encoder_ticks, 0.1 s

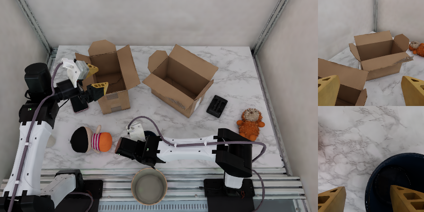R joints 79 103 69 -34 27 50, 161 67 84, 51 22 -83, 38 -92 -1, 47. L joints 4 60 61 -21 57 18, 293 178 362, 55 -82 -17, -83 -55 0, 66. Camera -157 6 973, 49 -3 -87, -1 -100 3
2942,3220,2832,1659,2351,2616,47,2092,2735,2742,1814,2696,2251,66

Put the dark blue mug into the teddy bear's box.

2940,3229,2823,1664,2337,2604,47,2092,2735,2742,1814,2696,2251,66
